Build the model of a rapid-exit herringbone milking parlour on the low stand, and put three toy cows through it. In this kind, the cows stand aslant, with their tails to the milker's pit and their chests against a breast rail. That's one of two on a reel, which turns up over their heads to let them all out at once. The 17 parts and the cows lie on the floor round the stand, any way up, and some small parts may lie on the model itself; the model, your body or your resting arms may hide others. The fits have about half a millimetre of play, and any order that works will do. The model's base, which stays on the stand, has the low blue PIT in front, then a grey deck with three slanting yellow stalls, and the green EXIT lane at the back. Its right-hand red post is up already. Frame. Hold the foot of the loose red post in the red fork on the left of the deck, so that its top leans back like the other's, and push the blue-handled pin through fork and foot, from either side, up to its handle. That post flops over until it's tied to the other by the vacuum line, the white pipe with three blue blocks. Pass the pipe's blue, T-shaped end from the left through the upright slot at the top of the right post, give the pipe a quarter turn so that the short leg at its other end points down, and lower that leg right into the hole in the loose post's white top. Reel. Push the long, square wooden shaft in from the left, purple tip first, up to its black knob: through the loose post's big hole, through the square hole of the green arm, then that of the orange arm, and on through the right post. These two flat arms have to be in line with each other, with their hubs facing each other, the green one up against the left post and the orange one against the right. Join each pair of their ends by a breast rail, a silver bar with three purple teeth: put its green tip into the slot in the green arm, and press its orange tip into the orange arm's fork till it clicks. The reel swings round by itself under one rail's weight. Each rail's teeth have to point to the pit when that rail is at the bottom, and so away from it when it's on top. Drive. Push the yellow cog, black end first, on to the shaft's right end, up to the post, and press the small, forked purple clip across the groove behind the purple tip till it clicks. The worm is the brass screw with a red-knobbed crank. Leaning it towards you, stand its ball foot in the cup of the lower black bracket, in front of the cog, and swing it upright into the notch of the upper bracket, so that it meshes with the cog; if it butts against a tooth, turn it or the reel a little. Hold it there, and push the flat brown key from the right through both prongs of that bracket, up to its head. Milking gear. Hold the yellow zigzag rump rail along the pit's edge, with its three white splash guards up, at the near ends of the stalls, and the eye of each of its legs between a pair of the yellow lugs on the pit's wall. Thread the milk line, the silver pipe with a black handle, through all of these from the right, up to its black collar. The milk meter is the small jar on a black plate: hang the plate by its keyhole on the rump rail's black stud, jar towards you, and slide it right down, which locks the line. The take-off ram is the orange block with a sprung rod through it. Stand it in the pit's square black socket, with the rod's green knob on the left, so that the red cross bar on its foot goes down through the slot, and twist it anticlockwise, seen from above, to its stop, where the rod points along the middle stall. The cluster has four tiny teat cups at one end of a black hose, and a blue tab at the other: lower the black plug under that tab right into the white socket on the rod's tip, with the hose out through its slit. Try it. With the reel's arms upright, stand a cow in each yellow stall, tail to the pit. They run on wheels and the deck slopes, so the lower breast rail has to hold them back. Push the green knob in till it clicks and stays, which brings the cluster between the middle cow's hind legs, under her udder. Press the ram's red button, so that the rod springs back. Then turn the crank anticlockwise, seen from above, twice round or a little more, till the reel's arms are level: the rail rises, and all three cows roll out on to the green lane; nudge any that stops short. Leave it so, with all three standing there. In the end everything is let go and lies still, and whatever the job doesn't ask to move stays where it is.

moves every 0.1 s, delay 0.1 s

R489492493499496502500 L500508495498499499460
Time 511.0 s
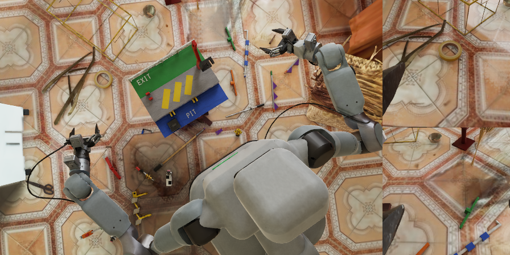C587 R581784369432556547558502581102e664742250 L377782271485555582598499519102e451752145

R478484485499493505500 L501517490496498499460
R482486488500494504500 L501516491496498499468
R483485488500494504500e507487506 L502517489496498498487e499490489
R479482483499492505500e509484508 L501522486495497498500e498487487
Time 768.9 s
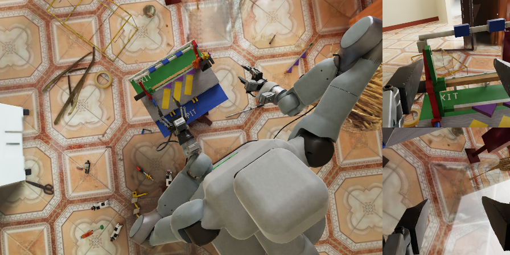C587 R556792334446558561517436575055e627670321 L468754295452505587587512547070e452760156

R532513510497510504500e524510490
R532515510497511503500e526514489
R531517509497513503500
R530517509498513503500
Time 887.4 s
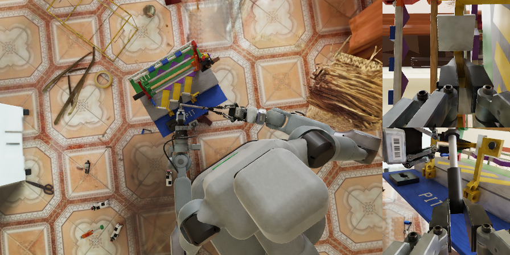C587 R519794289402508517516487598014e663743242 L485783304500500600500600500008e492767139

L500490500
L499490500
L499493500
L500495500
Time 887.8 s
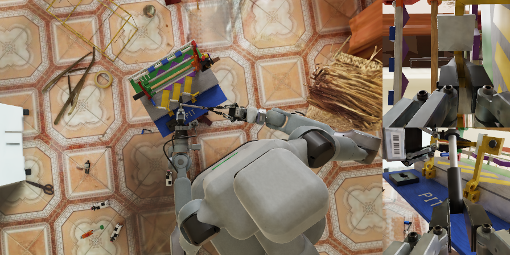C587 R519794289402508517516487598014e663743242 L485783304500501600500600499008e492767139

L500495500
L500495500
L500495500
L500496500
L500498499
hold
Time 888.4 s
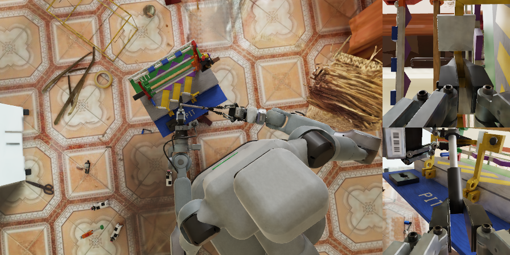C587 R519794289402508517516487598014e663743242 L485782304500500600500600500008e491767138

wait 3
L499500500
L499501500501501501493
L500504500
L500507501
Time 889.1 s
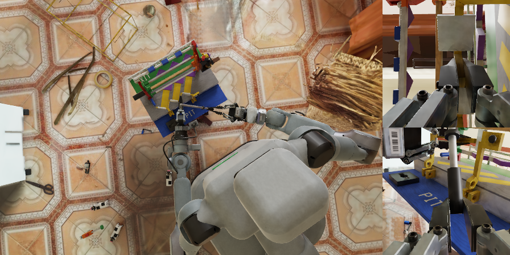C587 R519794289402508517516487598014e663743242 L485782304500499600500600501008e491767138

L501505501
L501506500
L501506500
L501506500
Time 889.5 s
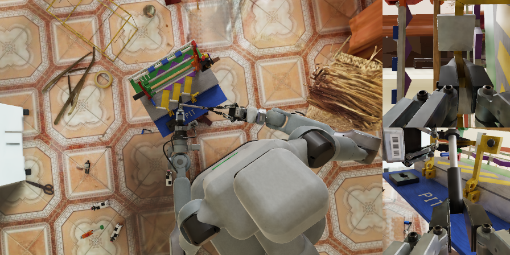C587 R519794289402508517516487598014e663743242 L484782304500498600499600502008e491767139

L501506500
L501506500
L501506500
L501506500
L501506500
L501506499
L501506499
L501506499
L501506499
L501506499
L501506499
L501503499
L501501499
L502498499
L501496499
L500495500
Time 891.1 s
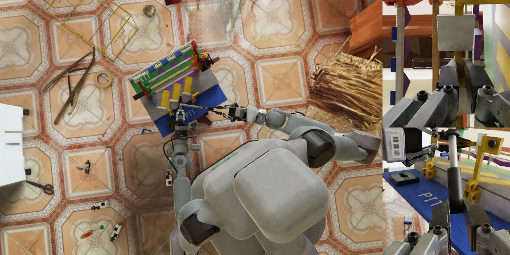C587 R519794289402508517516487598014e663743242 L485783304500499600500600501008e491767139

L500494500
L500495500
L500495500
L500495500
L500495500
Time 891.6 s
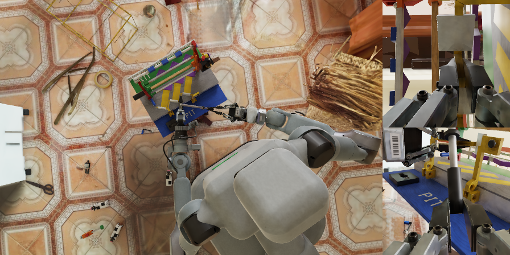C587 R519794289402508517516487598014e663743242 L485782304500500600500600500008e491767139

L499497500
L499498500
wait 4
L501501500
L501502501
L501504501
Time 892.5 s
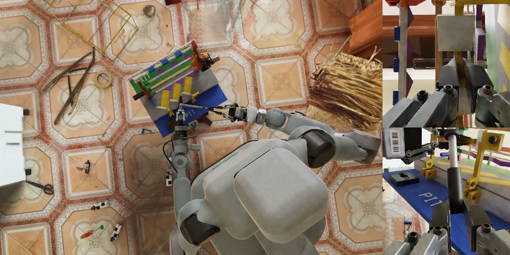C587 R519794289402508517516487598014e663743242 L485781304500499600499600501008e491767138

L501506501
L501506501
L501506501
L501504500
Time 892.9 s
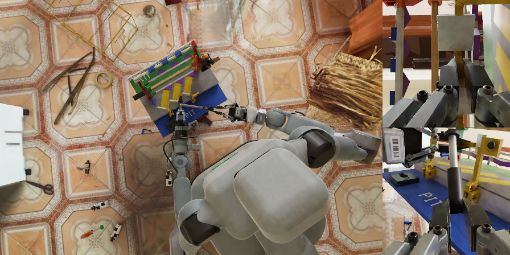C587 R519794289402508517516487598014e663743242 L485783304500499600499600501008e491767139

L501503501
L501503501
L501503501
L501503501
L501503500
L501503500
L501503500
L500503500
L500503500
L500503500
L500503500
L500503500
L500500500
L500498500
L500495500
L500493500
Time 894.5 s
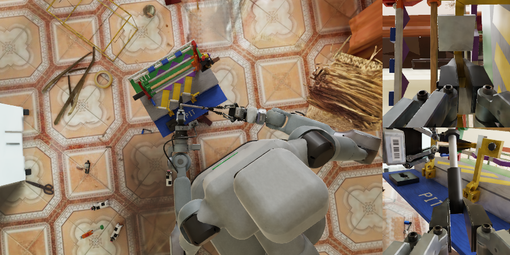C587 R519794289402508517516487598014e663743242 L485783304500499600500600501008e491767139

L500493500
L500495499
L500496499
L500497499
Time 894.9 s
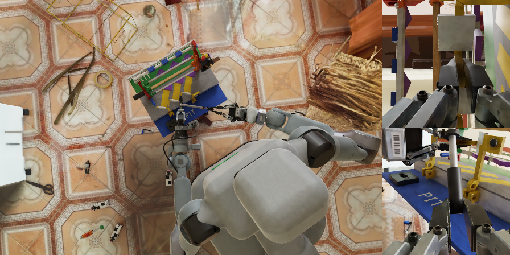C587 R519794289402508517516487598014e663743242 L485782304500499600500600501008e491767139

L500498499
L500498499
hold
hold
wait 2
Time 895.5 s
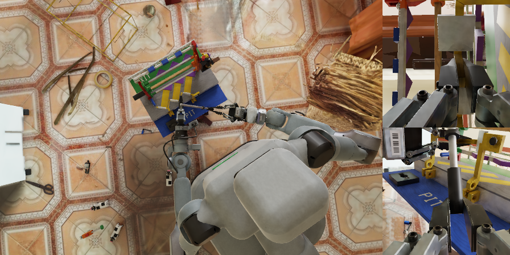C587 R519794289402508517516487598014e663743242 L485781304500499600499600501008e491767139

L499501499
L498502499
L498505499
L499506500
L500507500
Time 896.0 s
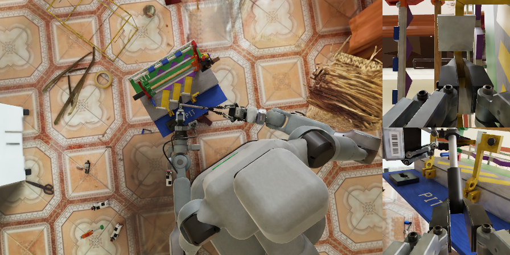C587 R519794289402508517516487598014e663743242 L484782304500499600500600501008e491767138

L500507500
L500506501
L501506501
L501506500
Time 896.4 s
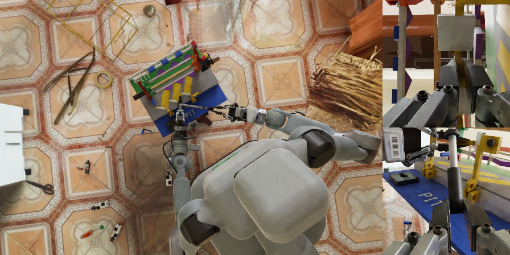C587 R519794289402508517516487598014e663743242 L484782304500498600499600502008e491767139

L501506500
L501506500
L501506500
L501506500
L501506500
L500506499
L500506499
L500506499
L500506499
L500506499
L500503499
L500501499
L500498499
L501496499
L500496499
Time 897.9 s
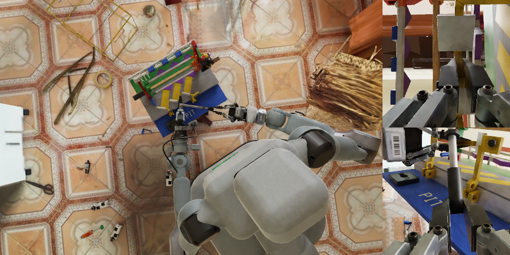C587 R519794289402508517516487598014e663743242 L484782304500499600500600501008e491767139

L499496499
L499496499
L499496499
L499496500
L499496500
L499496500
L499496500
L500497500
hold
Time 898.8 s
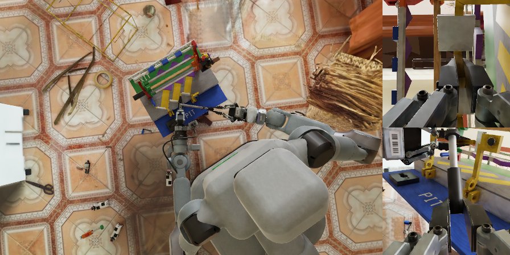C587 R519794289402508517516487598014e663743242 L484782304500499600499600501008e491767138

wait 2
L501501500
L502502500
L502504500
L502506500
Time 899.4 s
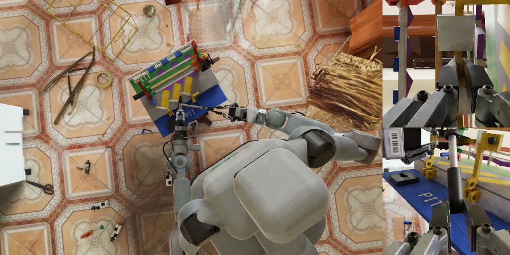C587 R519794289402508517516487598014e663743242 L484782304500499600499600501008e491767138

L501507500
L501507500
L501506500
L501506501
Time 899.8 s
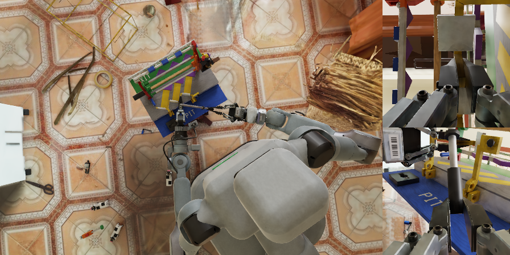C587 R519794289402508517516487598014e663743242 L485782303500498600499600502008e491767138

L501506501
L501506500
L501506500
L501506500
L501506500
L501506500
L500503500
L500496500
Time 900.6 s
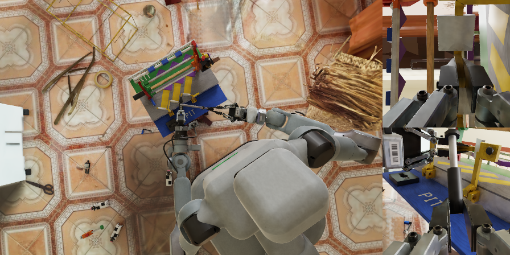C587 R519794289402508517516487598014e663743242 L485785304501500600500600500008e491767139

L500497500
L499497500
L499497500
L500498500
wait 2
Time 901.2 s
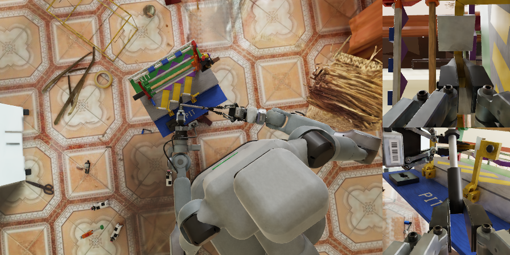C587 R519794289402508517516487598014e663743242 L485784304500499600499600501008e491767139

L500503501
L499506501
L499507501
L500507501
L500507501
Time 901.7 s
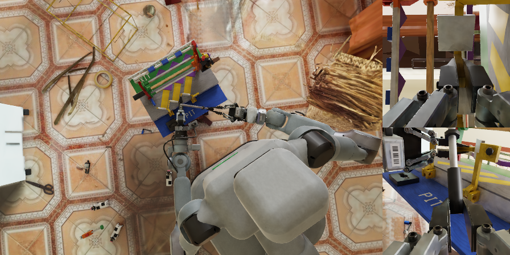C587 R519794289402508517516487598014e663743242 L485785304500499600500600501008e491767139

L500505500
L500502500
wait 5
L500502500
hold
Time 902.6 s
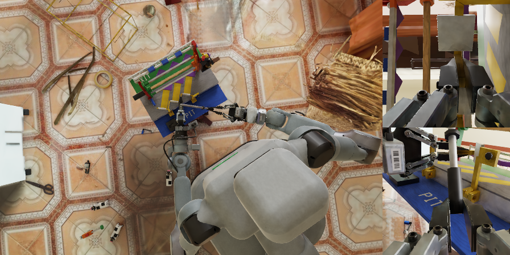C587 R519794289402508517516487598014e664743242 L485787304500499600500600501008e491768139

hold
hold
hold
hold
L500500499
L501499499
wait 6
R506499508504499497490
R512497516509497494490
R517496523512496491490
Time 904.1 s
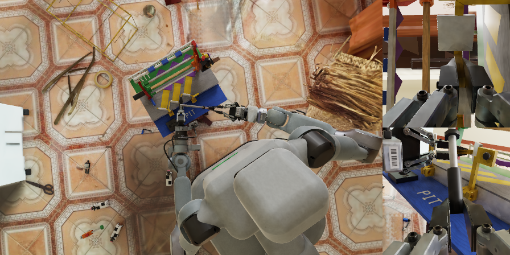C587 R521794291402511516514482597014e665741244 L485787304500499600499600501008e491768139

R520496525513495490490
R521497525514494489490
R522499525514494489490
R522501524513495490490
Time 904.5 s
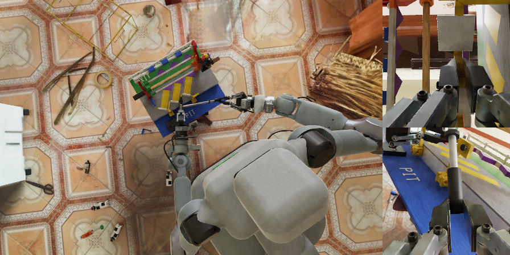C587 R529793301403523512503463593014e670731254 L485787304500499600499600501008e491768139

R523504524512495489490
R525506522512495489490e507471519
R527507521512496490490e506473513
R529509517512497491490
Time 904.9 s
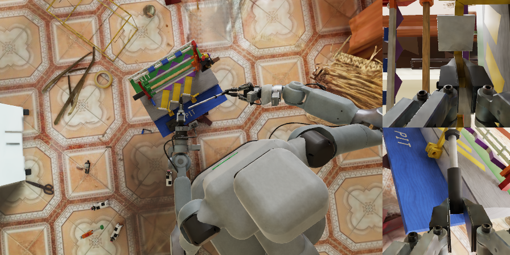C587 R538795310407535510489447584014e673721261 L485787304500499600499600501008e491768139

R530509516513498492490
R528507521512499491490
R525504525510501490490
R522502528510501488490
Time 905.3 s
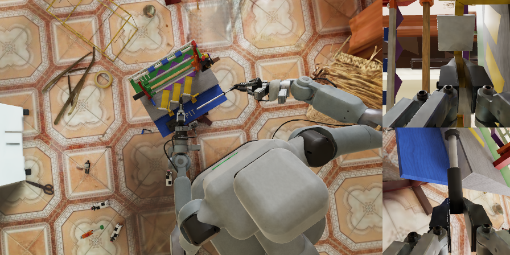C587 R550798318412545515479435573014e674715259 L485787304500499600499600501008e491768139

R519500527509501488490
R516498528509501489490
R513499526508501490490
R508499518505501493490
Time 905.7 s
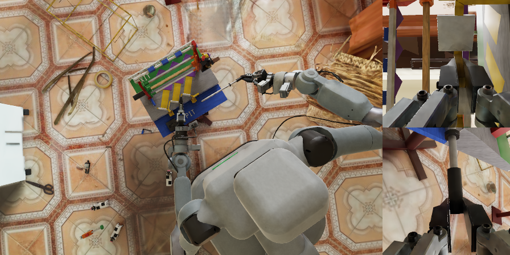C587 R558799329421557523469431565014e675712259 L485787304500499600499600501008e491768139

R501505510503501496490
R496511507502500498490
R495511506501500498490
R498508505
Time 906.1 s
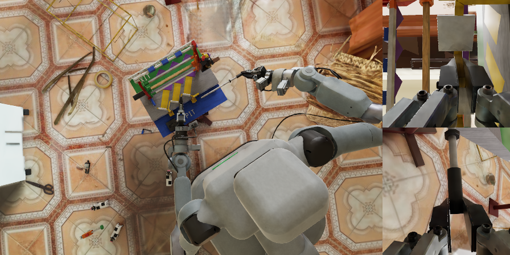C587 R558801333425560526465430562014e675712263 L485787304500499600499600501008e491768139

R496504501
R495503499
R494502498
R493502497
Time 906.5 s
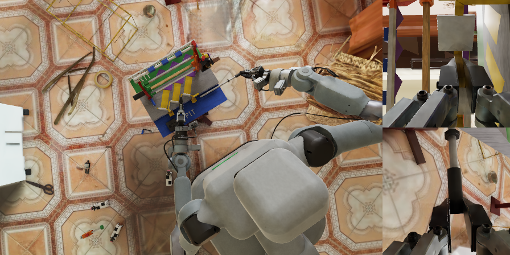C587 R557803334425561527465430562014e674712266 L485787304500499600499600501008e491768139

R492502496
R493502496
R496500498
hold
